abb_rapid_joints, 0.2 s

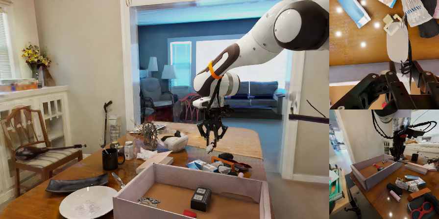R joints -33 16 -8 -109 7 123 -137, 465 -388 195, -1 4 -100, -100 -4 1, 29. Camera 197 548 539, 47 -86 -19, -88 -48 -1
MoveAbsJ [-32.8,16.2,-8.4,-109.1,6.6,123.1,-137.4], vmax, fine, tool0;
g_MoveTo 29.2;

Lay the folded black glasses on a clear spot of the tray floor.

MoveAbsJ [-31.4,11.7,-8.7,-115.4,4.4,126.5,-135.0], vmax, fine, tool0;
g_MoveTo 0.1;
